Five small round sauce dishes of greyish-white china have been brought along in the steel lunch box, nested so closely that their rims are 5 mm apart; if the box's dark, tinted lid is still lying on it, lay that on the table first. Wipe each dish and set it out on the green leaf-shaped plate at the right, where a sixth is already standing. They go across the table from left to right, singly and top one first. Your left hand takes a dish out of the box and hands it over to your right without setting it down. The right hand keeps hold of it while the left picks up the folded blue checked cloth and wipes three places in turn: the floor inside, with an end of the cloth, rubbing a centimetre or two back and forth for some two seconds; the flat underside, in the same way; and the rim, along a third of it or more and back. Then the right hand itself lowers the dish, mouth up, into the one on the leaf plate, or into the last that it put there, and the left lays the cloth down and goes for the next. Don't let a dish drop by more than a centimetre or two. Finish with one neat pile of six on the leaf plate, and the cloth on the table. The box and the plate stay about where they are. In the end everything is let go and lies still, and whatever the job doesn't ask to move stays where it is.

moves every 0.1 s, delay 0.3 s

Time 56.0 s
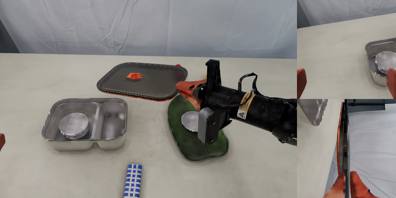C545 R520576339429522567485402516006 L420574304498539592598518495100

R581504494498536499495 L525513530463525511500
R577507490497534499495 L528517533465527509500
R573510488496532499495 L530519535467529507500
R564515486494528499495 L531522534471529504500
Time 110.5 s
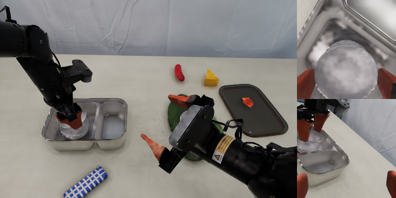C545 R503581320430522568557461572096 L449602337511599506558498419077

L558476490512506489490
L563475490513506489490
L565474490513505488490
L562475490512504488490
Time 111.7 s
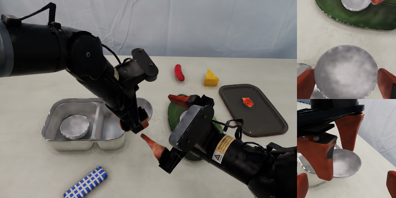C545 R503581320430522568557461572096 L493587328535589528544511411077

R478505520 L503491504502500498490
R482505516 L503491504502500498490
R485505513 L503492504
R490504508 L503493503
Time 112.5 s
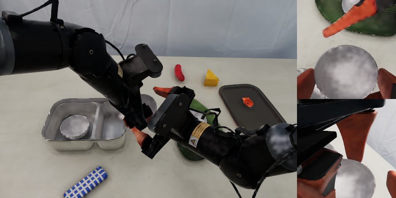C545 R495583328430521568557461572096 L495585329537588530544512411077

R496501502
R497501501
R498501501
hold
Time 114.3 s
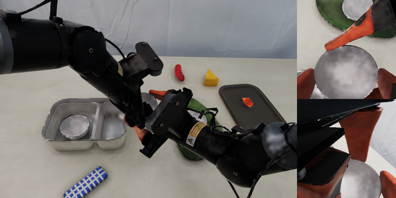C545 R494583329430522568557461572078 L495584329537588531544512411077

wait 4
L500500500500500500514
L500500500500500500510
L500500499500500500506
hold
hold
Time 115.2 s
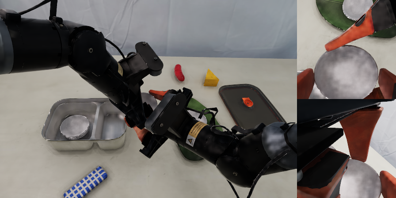C545 R494583329430522568557461572078 L495584329537588531544512411084

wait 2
L499500500
L497497500
L495494500
L488489502
L481487504
L472491499497498501500
L465496492496497502500
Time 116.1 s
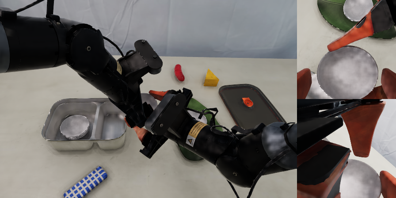C545 R494584329430522568557461572078 L495582329538587532544513411087

L460509476493494504500
R500499500502500499490 L457522463490492506500
R501499501508498493490 L457534449487490507470
R501499502514496488490 L457540442486487507470
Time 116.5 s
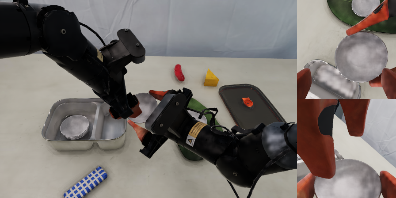C545 R494583329430522568557461572078 L486578330537587532547512413087

R501499504522493481490 L458542440486487507483
R502499506527491476490 L460542440487487507500
R501498506532488472490 L465539448489489507500
R501498506534487470490 L470538455491490506500
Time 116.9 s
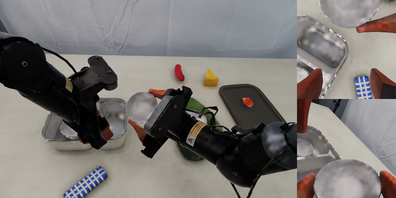C545 R495583329430521568552450569078 L473587314529592525556505417058

R501498506533488471490 L480533470494493504500
R501498505530489473490 L487528482496495503500
R500500504523492480490 L493518492498498502500
R501501503516494485490 L496512496
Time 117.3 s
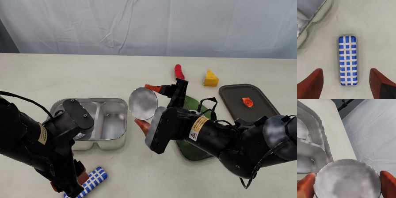C545 R495582332428520566524418552078 L461599297520597517566500425057

R501502501508496491490 L497508497
R501502501504498495490 L497507497
R501503500501499497490 L497506496
R501502501 L497506496
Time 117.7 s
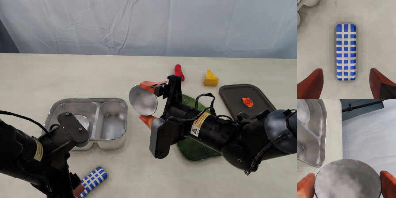C545 R495581333426519564502405530078 L460603295519597517568499427057

R501502501 L497506496
R501502501 L497505497
R501502500 L498503499
L499502499
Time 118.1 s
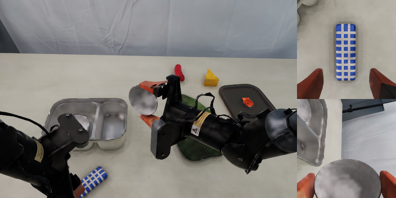C545 R495581333426519564499404528078 L460604294519597516568499427057

hold
hold
hold
hold
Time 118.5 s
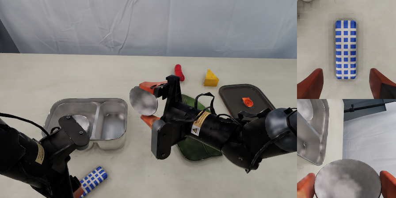C545 R496582333426520564498404528078 L459605294518597515568499427057

L500504500
L500508500
L500518501
L501524501
L501529501
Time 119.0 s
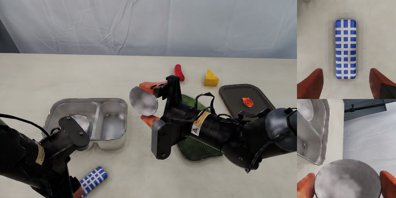C545 R496582333426521564498404528078 L459606294517597515568499427057

L502530501
L503524502
L503518502
L503509502
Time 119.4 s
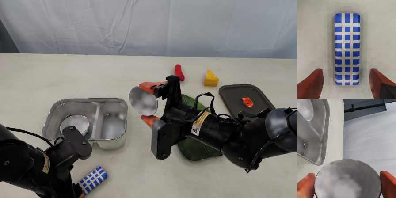C545 R496582333426521564498404528078 L458614293516598515568500427057

L502503501
L501500500501500499463
L501501500500500499463
L500501499500500499477
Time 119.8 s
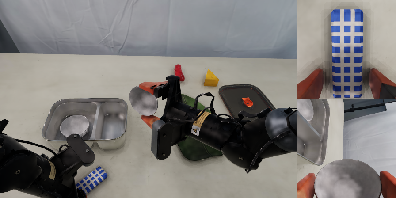C545 R496582333426521564498404528078 L458620294517597515568500427057

L500501499500500500488
L499501500500499500488
L499501499500499500488
hold
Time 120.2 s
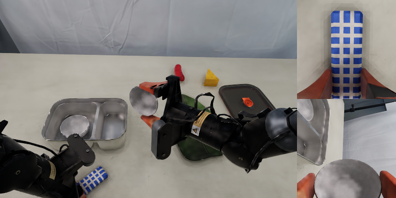C545 R496582333426521564498404528078 L459619294518597516568500426033

hold
L499500499
hold
L499492499
L499483499
L499466499
L501452501
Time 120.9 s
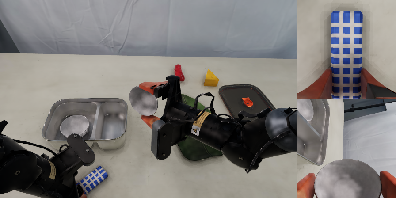C545 R496582333426521564498404528078 L459619294518597516568499427033

L506439507
L510433511
L518433518
L523436522
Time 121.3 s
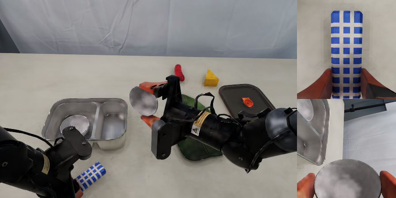C545 R496582333426521564498404528078 L459610293518597515568499427033

L529447526500500501490
L531459527
L529476525
L526486523
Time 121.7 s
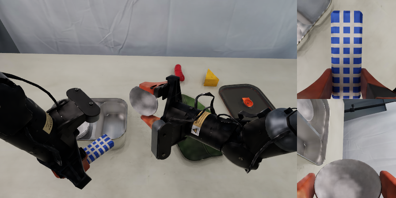C545 R496582333426521564498404528078 L466590300519597516568499427033

L518493517
L511494511
L505494506
L502494503
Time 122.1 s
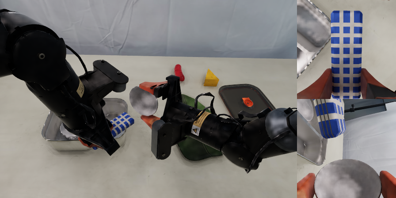C545 R496582333426521564498404528078 L476583308518597514568498426033

L500494502
L500494502
L500494502
L500494502
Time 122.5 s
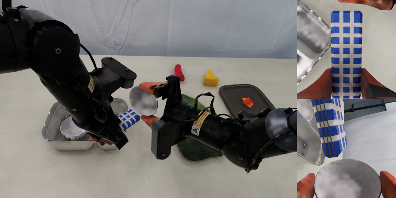C545 R496582333426521564498404528078 L478583310518597514568498427033

L500495501
L500497500
L500498500
hold
hold
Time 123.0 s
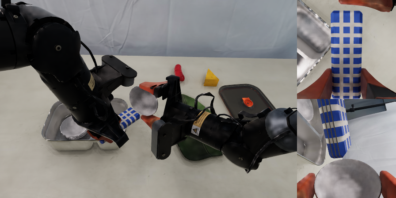C545 R496582333426521564498404528078 L479582310517597515568499427033

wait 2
L503500505
L506502510499500501490
L512505519
L515508525
L514509525499499502490
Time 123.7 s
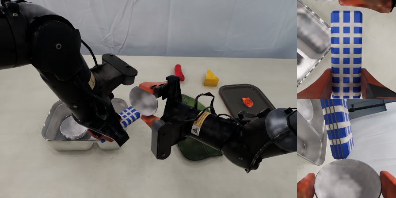C545 R496582333426521564498404528078 L479582311517597515568499427033

L512508523
L507506516
L503505511
L500500507
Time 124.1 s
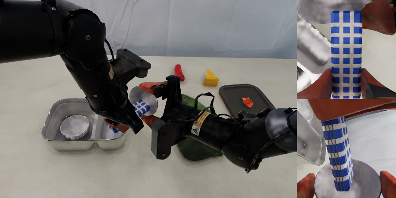C545 R496582333426521564498404528078 L485584318516598514568499427033

L498496506
L498492506
L498491506
L498498504
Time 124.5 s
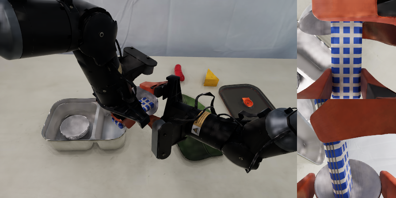C545 R496582333426521564498404528078 L486584320515598514569500427033

L498505502
L499510501
L499514500
L499515499
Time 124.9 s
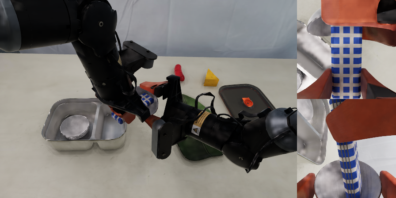C545 R496582333426521564498404528078 L486582321515598514569499428033

L499516500
L500508501
L500501503
L500495504
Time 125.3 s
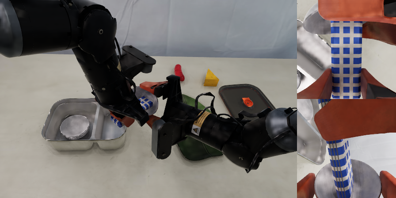C545 R496582333426521564498404528078 L486584321515598513569499428033

L500492505
L500490505
L500490505
L500498504
